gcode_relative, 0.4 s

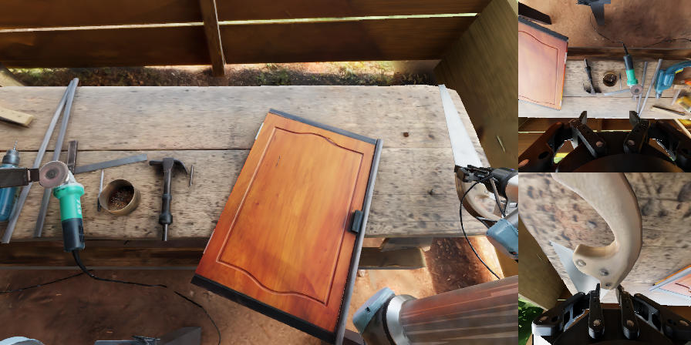R 534 -643 100, 67 1 -74, -2 100 0, 35. L 371 419 422, 49 -2 -87, 0 100 -2, 88. Camera 178 -1 814, 44 0 -90, -1 -100 0

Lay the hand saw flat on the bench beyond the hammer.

T1 G91 G1 X25.7 Y6.6 Z1.1 A-0.2 B0.4 C1.4 S0.0
